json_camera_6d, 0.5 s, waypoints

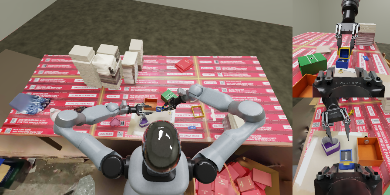R 133 82 1233, -65 41 64, 8 -81 59, 36. L 40 95 1231, 96 3 29, 14 82 -56, 52. Camera 1192, -2 -56 -83
{"right": {"position": [0.133, 0.082, 1.233], "rotation": [-0.755, -0.431, -0.494, 0.076, -0.806, 0.587], "gripper": 0.036}, "left": {"position": [0.040, 0.095, 1.231], "rotation": [0.259, -0.576, -0.775, 0.142, 0.817, -0.559], "gripper": 0.052}}

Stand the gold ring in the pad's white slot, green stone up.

{"right": {"position": [0.138, 0.077, 1.231], "rotation": [-0.730, -0.318, -0.605, -0.123, -0.810, 0.574], "gripper": 0.000}, "left": {"position": [0.040, 0.095, 1.231], "rotation": [0.259, -0.576, -0.775, 0.141, 0.817, -0.559], "gripper": 0.052}}
